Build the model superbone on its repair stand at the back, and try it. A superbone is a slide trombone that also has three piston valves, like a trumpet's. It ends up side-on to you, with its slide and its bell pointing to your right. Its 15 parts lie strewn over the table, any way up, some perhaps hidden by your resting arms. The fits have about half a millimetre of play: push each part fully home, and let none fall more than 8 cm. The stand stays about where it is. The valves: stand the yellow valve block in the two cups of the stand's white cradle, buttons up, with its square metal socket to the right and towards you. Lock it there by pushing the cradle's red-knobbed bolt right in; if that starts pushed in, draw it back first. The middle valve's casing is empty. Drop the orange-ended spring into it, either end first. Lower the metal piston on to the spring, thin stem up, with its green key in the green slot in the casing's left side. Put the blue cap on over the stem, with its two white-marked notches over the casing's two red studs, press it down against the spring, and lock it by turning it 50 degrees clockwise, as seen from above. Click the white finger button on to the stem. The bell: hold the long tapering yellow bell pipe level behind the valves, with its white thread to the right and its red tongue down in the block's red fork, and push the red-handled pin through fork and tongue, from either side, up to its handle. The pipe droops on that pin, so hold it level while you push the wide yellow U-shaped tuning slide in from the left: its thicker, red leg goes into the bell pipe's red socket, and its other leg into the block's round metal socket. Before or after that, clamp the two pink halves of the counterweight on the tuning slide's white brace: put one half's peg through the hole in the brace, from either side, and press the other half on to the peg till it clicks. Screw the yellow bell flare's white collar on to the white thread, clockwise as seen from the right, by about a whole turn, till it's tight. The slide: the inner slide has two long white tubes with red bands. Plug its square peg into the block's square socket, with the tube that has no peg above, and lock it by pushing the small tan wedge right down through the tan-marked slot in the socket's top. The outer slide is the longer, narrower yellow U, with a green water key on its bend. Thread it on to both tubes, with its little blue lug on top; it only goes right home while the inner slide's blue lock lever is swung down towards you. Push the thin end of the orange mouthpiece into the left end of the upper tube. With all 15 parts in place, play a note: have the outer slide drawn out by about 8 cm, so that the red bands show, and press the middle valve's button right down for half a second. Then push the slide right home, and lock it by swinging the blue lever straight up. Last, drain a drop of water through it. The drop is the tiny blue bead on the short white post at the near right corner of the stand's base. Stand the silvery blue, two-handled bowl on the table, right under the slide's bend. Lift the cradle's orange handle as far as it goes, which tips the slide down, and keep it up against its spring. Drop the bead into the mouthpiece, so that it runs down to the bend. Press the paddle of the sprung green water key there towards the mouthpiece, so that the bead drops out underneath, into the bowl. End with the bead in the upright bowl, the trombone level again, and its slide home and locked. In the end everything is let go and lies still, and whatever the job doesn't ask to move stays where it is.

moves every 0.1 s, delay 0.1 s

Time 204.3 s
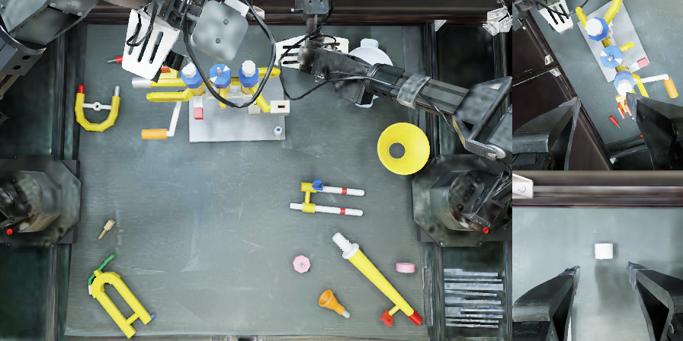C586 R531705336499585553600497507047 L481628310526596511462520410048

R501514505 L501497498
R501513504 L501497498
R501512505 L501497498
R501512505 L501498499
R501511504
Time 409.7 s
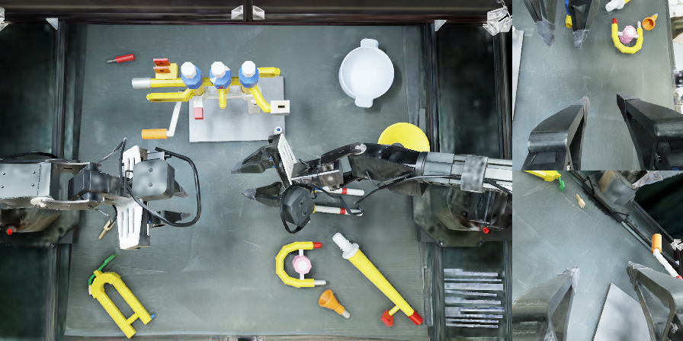C586 R496672259407533487468437571048 L473662250566574488510476404029

R489455523503513507500
R493455524503513505500
R496455523502514504500
R497462518501511503500
R503474517500511498500
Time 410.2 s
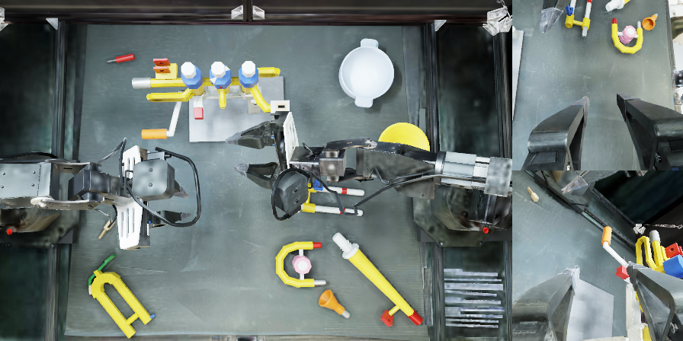C586 R495657271405530510486432572048 L473662250566574488510476404029

R508482519501512493500
R514485520502513490500
R517487519501513489500
R515477512499511493500 L514499498504504501509
R512467506498509497500 L527498497509509502509
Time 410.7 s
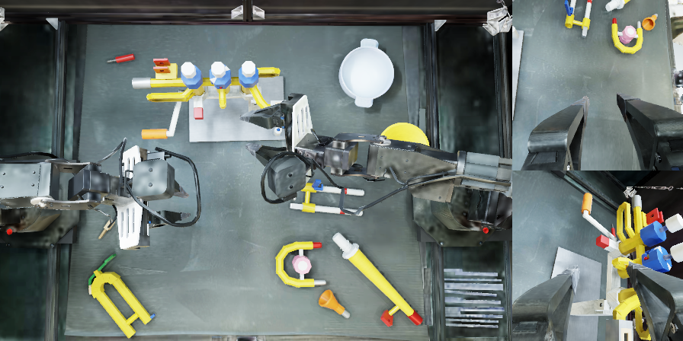C586 R502655280415545528488433574048 L474661250566574488509476403032

R508458497496506502500 L536500493513513504506
R504455491495503505500 L539502492514514504500
R500463490496500506500 L529502494510510503500
R499469491496499505500 L528504494510510503500
R499472491496499505500 L532506493512511503500
